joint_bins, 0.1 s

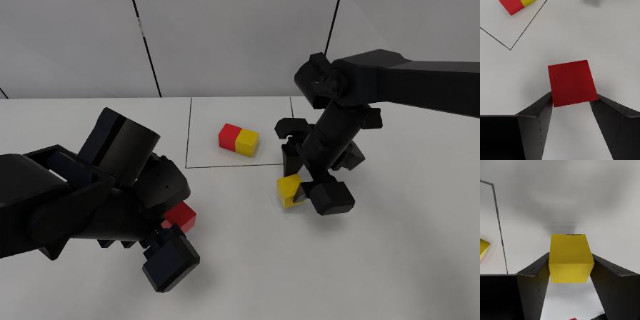R joints 20 126 94 -56 -19 94, 378 -101 64, -8 32 -94, -96 -28 -1, 36. L joints -33 89 50 -25 2 20, 290 106 106, 35 -27 -90, -78 -61 -12, 38. Camera 73 -5 538, 62 0 -79, -2 -100 -1

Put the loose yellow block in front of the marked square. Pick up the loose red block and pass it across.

135 134 136 135 126 152 0 131 134 137 124 140 157 0
